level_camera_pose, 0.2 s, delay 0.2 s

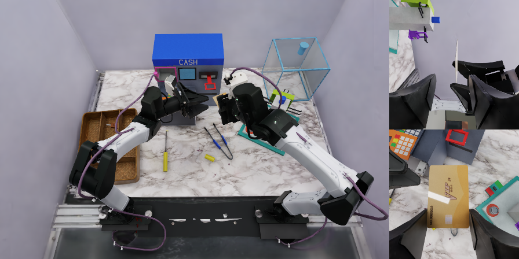R 106 672 468, -33 50 80, 92 -3 39, 54. L 21 685 503, 90 2 44, 1 -100 2, 45. Camera 979, -1 87 49, 100 1 0
R526668367467550580592497539054 L505671376590502544501400502045

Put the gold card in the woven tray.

R526668367467551580592497539049 L506670374592500539500400500045
